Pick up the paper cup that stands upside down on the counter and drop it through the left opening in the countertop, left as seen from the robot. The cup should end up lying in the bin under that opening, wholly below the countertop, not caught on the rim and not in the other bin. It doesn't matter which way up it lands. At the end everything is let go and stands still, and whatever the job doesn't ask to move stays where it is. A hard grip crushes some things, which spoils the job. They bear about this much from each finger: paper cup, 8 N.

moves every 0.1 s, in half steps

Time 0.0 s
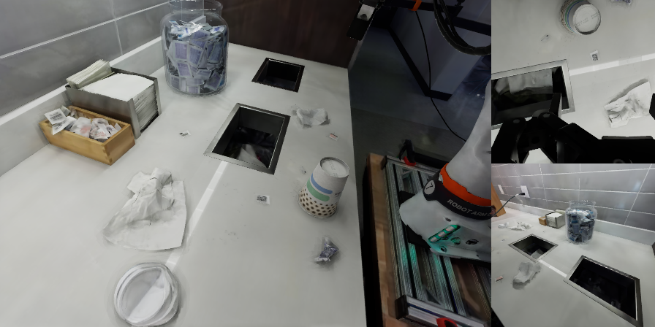C543 R543526347485598490457484411088e669467324

R507520488502498499500
R514540477503496497500
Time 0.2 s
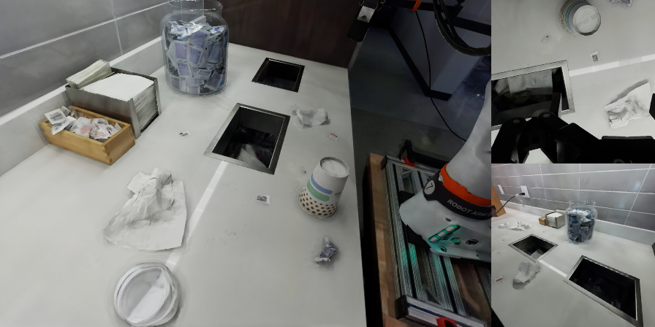C543 R544527347486598489458484411088e669467325

R521564466506492493500
R527576462508492494500
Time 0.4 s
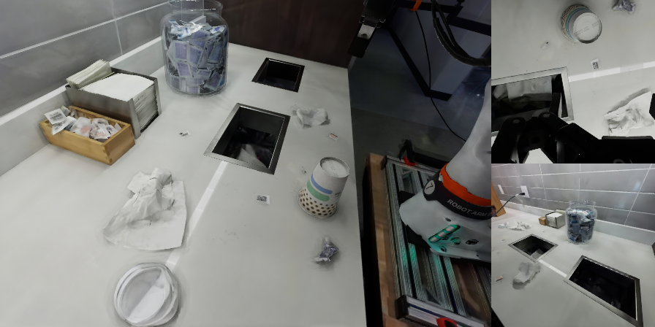C543 R545532344489599490460486410088e670467325

R529578462507492496500
R528582464509492496500
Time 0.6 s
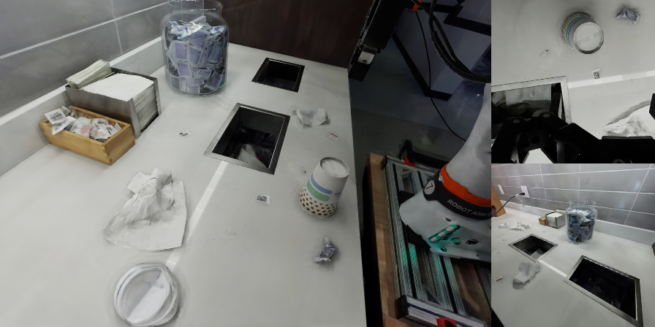C543 R547538341492599491462489408088e670468325

R527584468509492496500
R525582469509494498500
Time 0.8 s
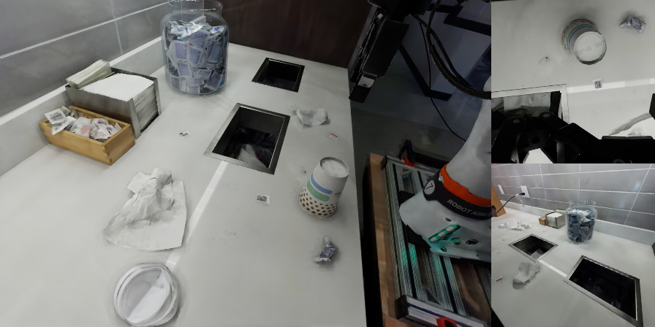C543 R549545339494600493464491407088e671468324

R521584475509494496500
R518584478507494496500
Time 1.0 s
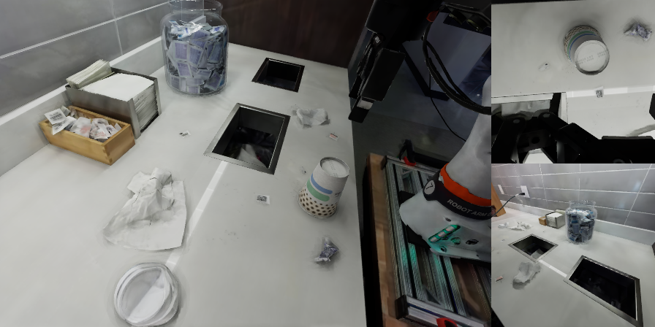C543 R550551337496600495467494406088e671468324

R513580481507496498500
R508560486
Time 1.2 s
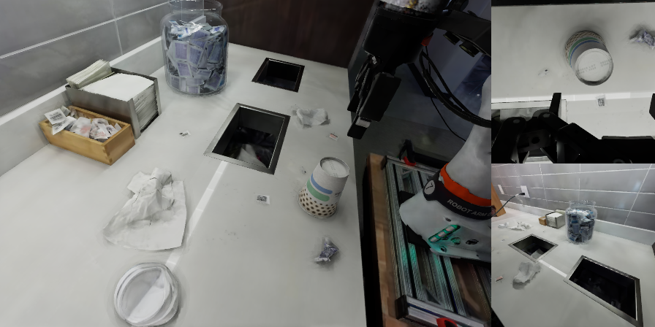C543 R552557336497600497469496405088e671468324

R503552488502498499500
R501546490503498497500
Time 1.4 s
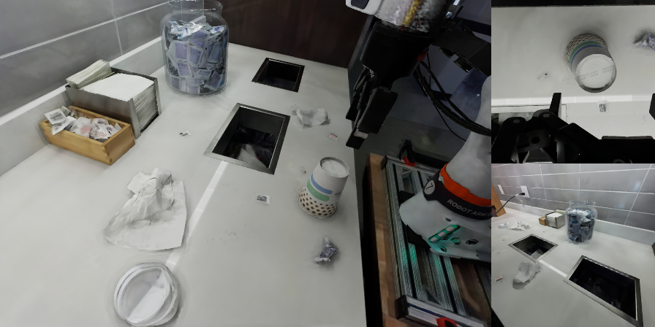C543 R553561335497600498470497405088e671468325

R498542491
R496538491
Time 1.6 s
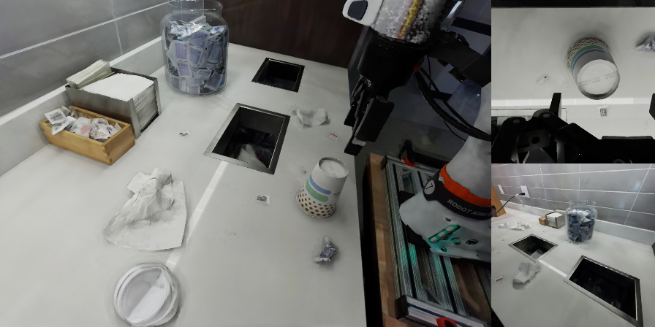C543 R553564335498600499470498404088e670468325

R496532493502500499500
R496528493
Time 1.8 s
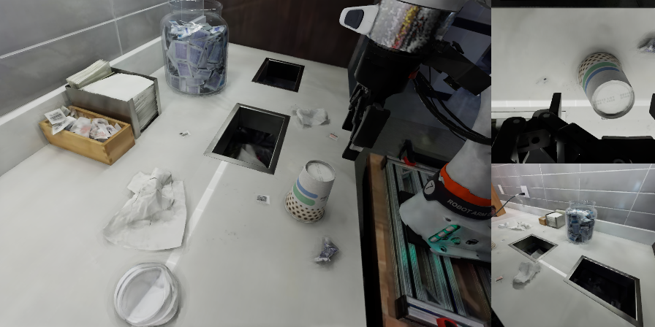C543 R553566335499600499471499404088e669467325

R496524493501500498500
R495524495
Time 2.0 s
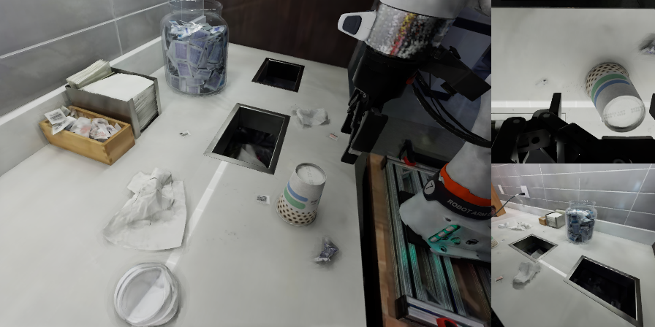C543 R553568335499600500471499404088e668466325

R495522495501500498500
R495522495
